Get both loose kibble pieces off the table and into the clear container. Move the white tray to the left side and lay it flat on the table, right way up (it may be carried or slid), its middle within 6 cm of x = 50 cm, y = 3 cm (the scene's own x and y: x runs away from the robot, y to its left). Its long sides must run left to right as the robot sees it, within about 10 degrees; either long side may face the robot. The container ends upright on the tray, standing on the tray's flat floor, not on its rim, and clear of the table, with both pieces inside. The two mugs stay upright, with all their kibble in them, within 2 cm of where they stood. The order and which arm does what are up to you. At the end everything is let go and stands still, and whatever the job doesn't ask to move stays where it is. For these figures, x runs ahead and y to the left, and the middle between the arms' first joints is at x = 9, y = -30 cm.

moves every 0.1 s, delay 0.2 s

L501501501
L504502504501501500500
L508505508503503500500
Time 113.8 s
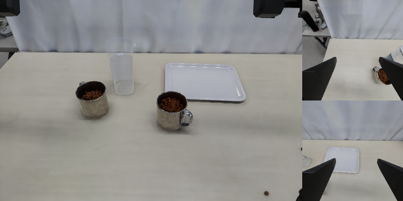C545 R572545367498566575600501502086 L421544364497564576600500503086

L512507513504504500500
L516509516505505500500
L521511518506506500500
L524512518507507499500
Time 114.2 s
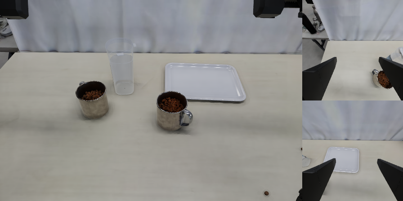C545 R572545367498566575600501502086 L425547368501561579600500499086

L527514518508507499500
L530515516509508499500
L533517514509509499500
L534516511509509498500
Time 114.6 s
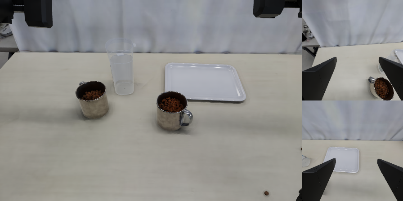C545 R572545367498566575600501502086 L436553376510552585599500489086

L535516507509509498500
L536515503509509498500
L535516499509509498500
L534515495509509497500
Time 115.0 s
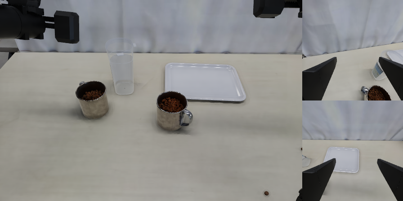C545 R572545367498566575600501502086 L449560379521541589597500477086

L532514491509509497500
L529512489509508497500
L527511487508508497500
L523509486507507497500
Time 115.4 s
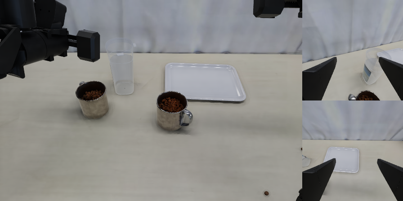C545 R572545367498566575600501502086 L462565377533528590594500465086

L520507486506507497500
L516506487505506497500
L513504488504504498500
L509503491503503499500
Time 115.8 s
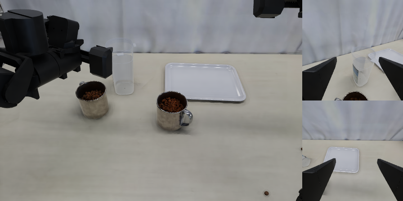C545 R572545367498566575600501502086 L470568372542519589590500457086

L505502495
L502501498
hold
hold
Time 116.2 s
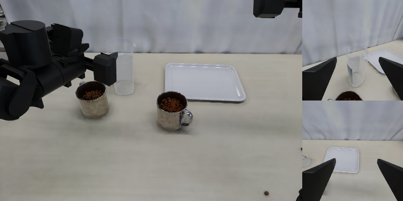C545 R572545367498566575600501502086 L473569369545516588589500455086

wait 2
L502501503
L506504511
L513509521
L517515529501500499500
L520521533
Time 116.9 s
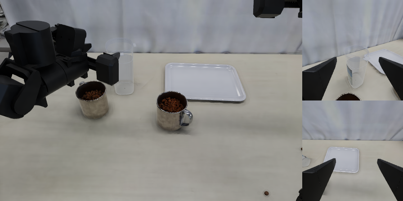C545 R572545367498566575600501502086 L475571373545516588589500454086

L520526533
L517528530
L513526523501501500500
L508517513
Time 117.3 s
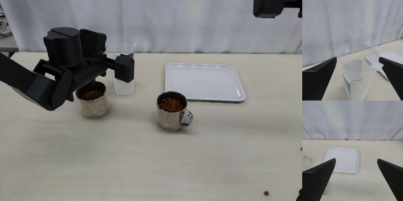C545 R572545367498566575600501502086 L482581386545515588589500454086

L504507505
hold
hold
hold
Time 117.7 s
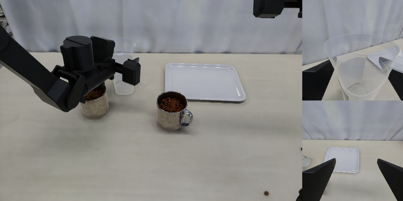C545 R572545367498566575600501502086 L484585390546514588589500454086

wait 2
L499501500500499500464
L500500500500500500464
L500500500500500500477
L500499500500500500481
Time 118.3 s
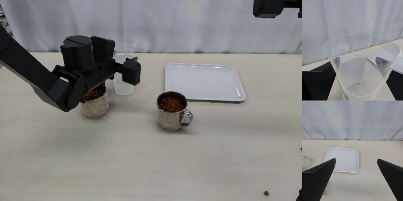C545 R572545367498566575600501502086 L484585390546514588589500454069

L500500500500500500481
L500500500500500500481
L500494500503501503490
L500488500505503505490
L505483499508505509490
L509479499511507510490
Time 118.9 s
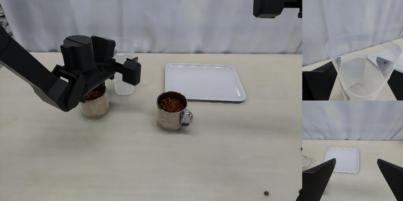C545 R572545367498566575600501502086 L485583390547513587587506452069

L515479497513508512490
L519480496514508512490
L521483496514508513490
L521484497514508513490
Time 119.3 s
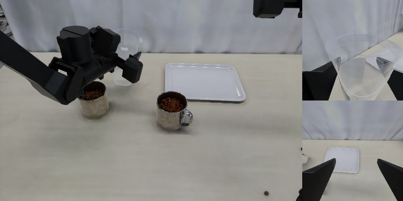C545 R572545367498566575600501502086 L490576389555508583580526445069

L521485497514508513490
L521485496514508513490
L521485496514509513490
L522486496514509513490
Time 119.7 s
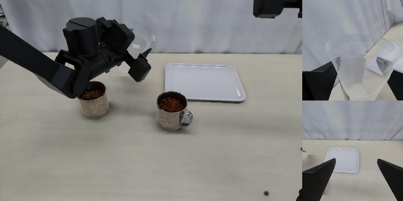C545 R572545367498566575600501502086 L498570388563504577566550444069

L521485496513508513490
L521486497513508513490
L521485497514508513490
L521484496514508512490
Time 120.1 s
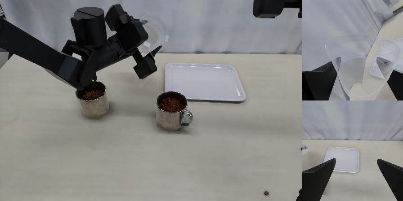C545 R572545367498566575600501502086 L507565387572504569547570446069

L521485496514508512490
L521486497514508513490
L520486497513508513490
L520486496512508512490
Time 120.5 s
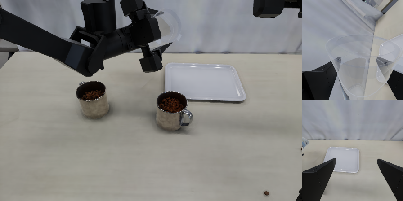C545 R572545367498566575600501502086 L516560386580505560527586457069

L517489497510506510490
L514491497509505508490
L507495499504503504490
L502498500
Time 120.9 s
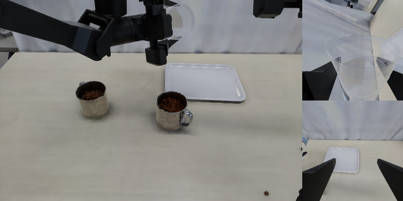C545 R572545367498566575600501502086 L523555385584509553510594467069

hold
hold
hold
hold
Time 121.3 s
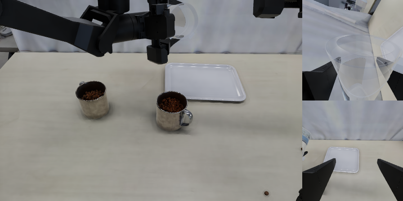C545 R572545367498566575600501502086 L523555385585510552508594468069

R507511499497501498500
R524540495487502495500
R544575485475504492500
R557601467465504492500
R558609444459503496500
R547602426458501502500
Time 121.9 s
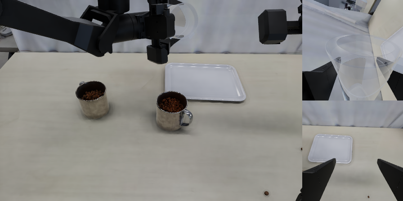C545 R587570361507585553600493499086 L523555385585510552508594468069

R530585420463500507500
R513561430472500509500
R503535453483500508500
R500513481493500504500
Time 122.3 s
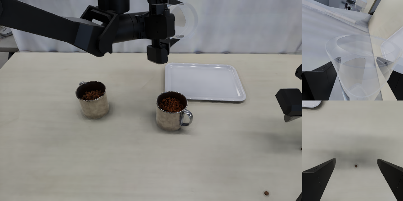C545 R601605331501600505600499501086 L523555385585510552508594468069

R501502497
hold
hold
hold
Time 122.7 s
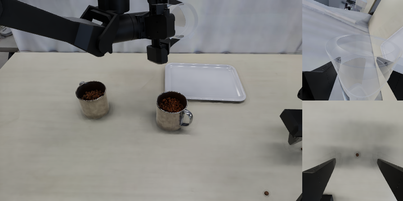C545 R601608326498600498600502501086 L523555385585510552508594468069

R501501501500500500460
R501503500500499500460
R501504500500500500460
R500503500500500500474
R500503500
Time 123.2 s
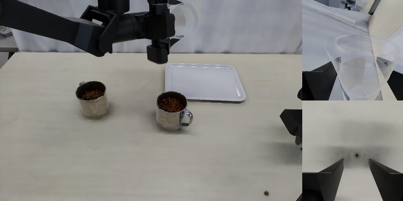C545 R601609326498600499600502501028 L523555385585510552508594468069

R500505499
R501505500
R500503500
R500503500
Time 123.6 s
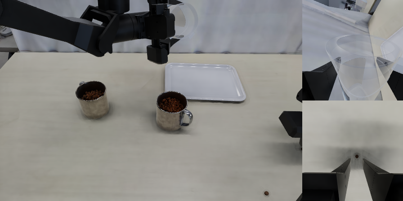C545 R602610326498600499600502501024 L523555385585510552508594468069

R500504500
R501505500
R500504500
R500505500
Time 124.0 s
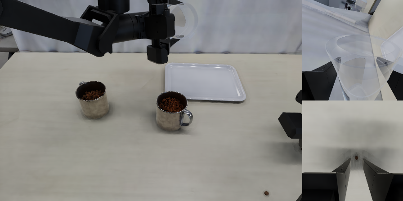C545 R602611327498600499600502501024 L523555385585510552508594468069

R500503500
R500502499
R500502500
R500503499
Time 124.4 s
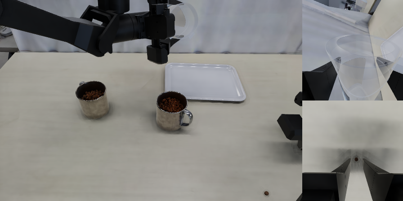C545 R602613327498600499600502501024 L523555385585510552508594468069

R500503500
R500503500
R500503500
R500503500
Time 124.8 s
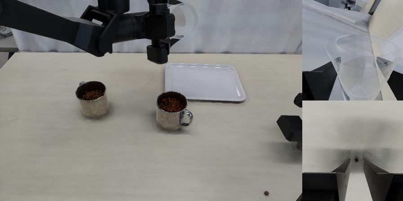C545 R602614327498600499600502501024 L523555385585510552508594468069

R499503500
R499503499
R500502499
R501502500
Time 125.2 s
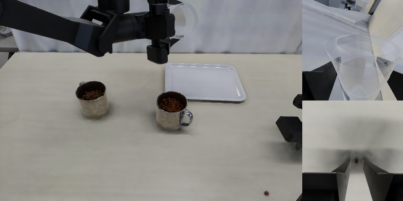C545 R602615327498600499600502501024 L523555385585510552508594468069

R500500500
R500500500
R500500500
R500499499
hold
R500499500500500500482
R500499501500500500482
R500499501500500500494
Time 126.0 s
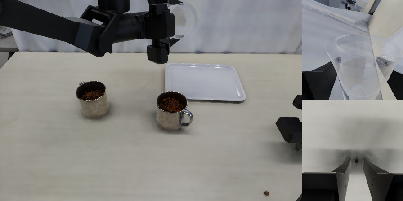C545 R602615326498600498600502501012 L523555385585510552508594468069

hold
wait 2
R500495503503497500500
R499490506506495500500
R493482512510491501500
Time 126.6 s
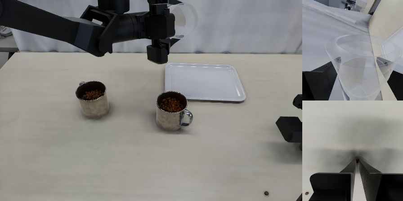C545 R602614327498600500600502502004 L523555385585510552508594468069

R488476515512489502500
R475469519513487503500
R464465521514486502500
R457464522514486502500
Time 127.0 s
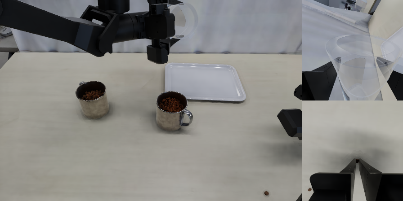C545 R597605332494599515598503517005 L523555385585510552508594468069

R457464522515487503500
R457464522515487503500
R457464522515487502500
R457464521514486502500
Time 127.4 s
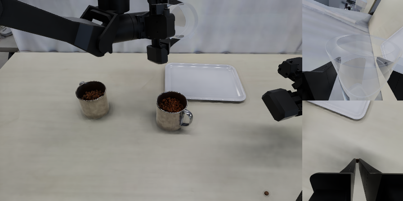C545 R579591341486594532593501536005 L523555385585510552508594468069

R457465521514486502500
R457464522515486503500
R457464522515486502500
R457464521515486502500
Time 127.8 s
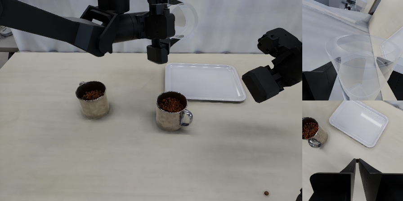C545 R562577349476585546585495553005 L523555385585510552508594468069

R457464521515486502500
R457464522514487503500
R456464521514487503500
R458465520514487502500
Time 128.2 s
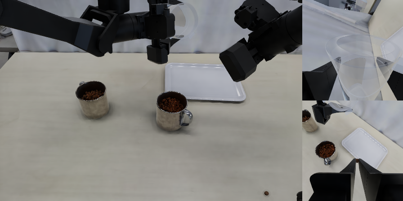C545 R545563358463573557573486567005 L523555385585510552508594468069

R460466520513487502500
R467473517510490502500
R473479513508492501500
R486489506504496500500
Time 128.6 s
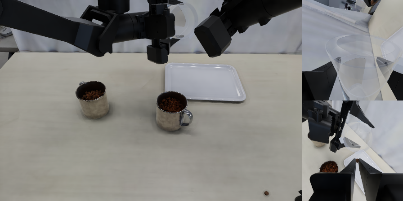C545 R528550365450562561562476575005 L523555385585510552508594468069

R496496502
hold
hold
hold
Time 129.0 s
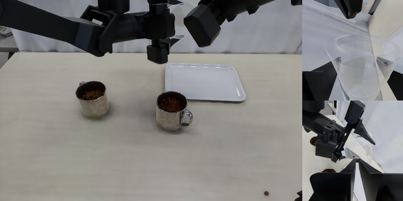C545 R525547367448559561559473576005 L523555385585510552508594468069

R494508510
R481524528
R477528531
R487518517
R497504504
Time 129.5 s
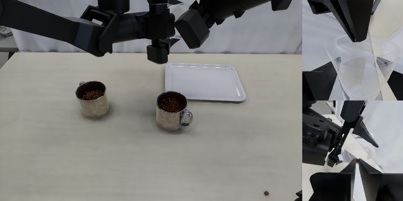C545 R519554375448560561559473576005 L523555385585510552508594468069

hold
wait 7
R500500500500499500509
R500500501500499500509
R500500500500500500506
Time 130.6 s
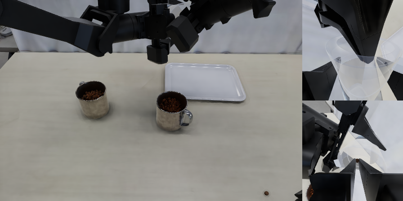C545 R518555376448560561559473576007 L523555385585510552508594468069

hold
hold
hold
R505494493
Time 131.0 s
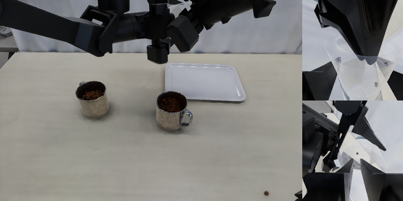C545 R518555376448560561559473576014 L523555385585510552508594468069

R510489487
R516482480
R519478477
R518478478
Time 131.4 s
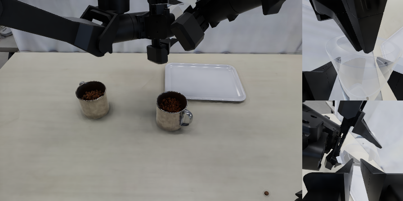C545 R522551372448560561559474576014 L523555385585510552508594468069

R515477480
R509487489
R503495496
hold
